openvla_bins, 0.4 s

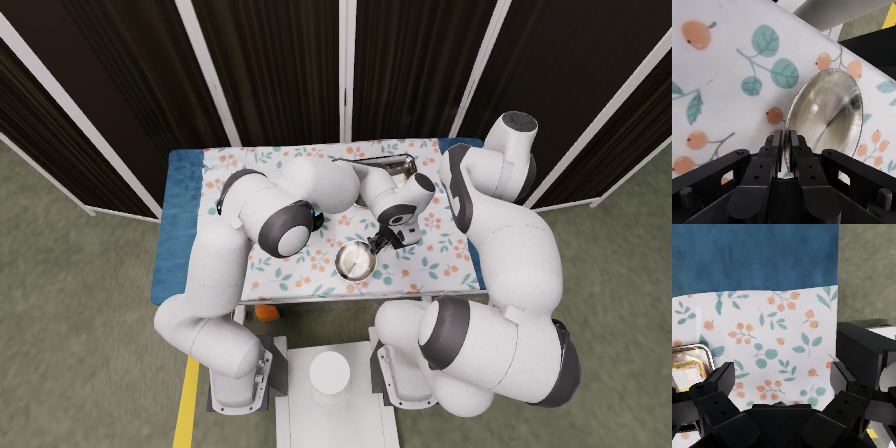R 373 -52 1073, 2 47 88, 1 88 -47, 85. L 130 82 1277, -32 59 74, -84 19 -51, 7. Camera 1235, -1 -46 -89

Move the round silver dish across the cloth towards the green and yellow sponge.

128 128 128 128 128 128 255 115 128 128 130 126 126 1
